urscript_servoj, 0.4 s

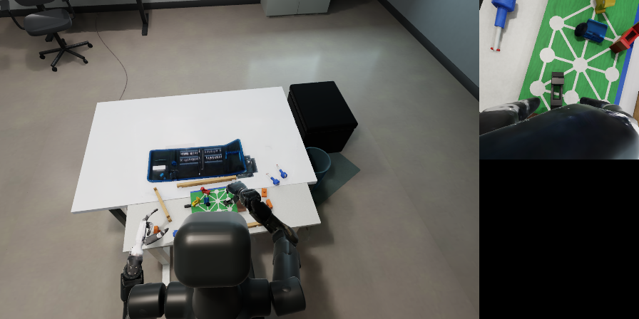R joints -45 -15 32 -2 -54 29 63, 477 -35 91, -11 42 -90, 91 41 7, 41, tips -34 82 169, -36 144 179, -33 94 115, -52 94 112, -70 99 108. L joints 15 22 18 -37 -6 16 -15, 322 257 187, 54 -84 -5, 82 52 25, 86, tips 2 72 166, 4 172 177, 14 99 111, 32 102 111, 50 107 111. Camera -87 -48 1237, 57 -3 -82, -3 -100 2
servoj([-0.7845, -0.2659, 0.5591, -0.0273, -0.9401, 0.5013, 1.0954]) # right
rq_move(134) # right
set_thumb([-0.034, 0.082, 0.169]) # right
set_index([-0.036, 0.144, 0.179]) # right
set_middle([-0.033, 0.094, 0.115]) # right
set_ring([-0.052, 0.094, 0.112]) # right
set_little([-0.070, 0.099, 0.108]) # right
servoj([0.2625, 0.3854, 0.3159, -0.6431, -0.1029, 0.2772, -0.2534]) # left
rq_move(0) # left
set_thumb([0.002, 0.072, 0.166]) # left
set_index([0.004, 0.172, 0.177]) # left
set_middle([0.014, 0.099, 0.111]) # left
set_ring([0.032, 0.102, 0.111]) # left
set_little([0.050, 0.107, 0.111]) # left

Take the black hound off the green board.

servoj([-0.7280, -0.1789, 0.4320, 0.0552, -1.0190, 0.4856, 1.1360]) # right
rq_move(142) # right
rq_move(2) # left
